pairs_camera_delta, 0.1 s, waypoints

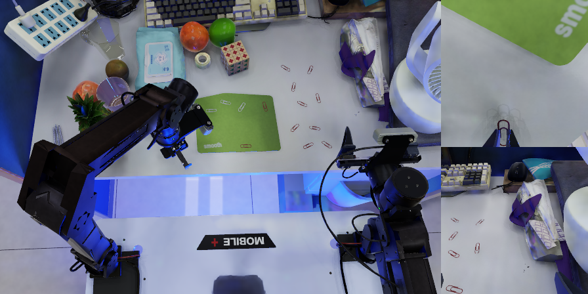R 326 -35 800, -5 -84 53, 100 -5 3, 88. L -122 1 892, -4 31 95, 52 81 -25, 8. Camera 871, -1 -32 -95

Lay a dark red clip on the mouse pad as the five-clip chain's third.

R: position x=+0 y=+0 z=+0 | L: position x=+23 y=-12 z=-15 rotation rx=-0.5 ry=+1.6 rz=+4.6 grip=-8
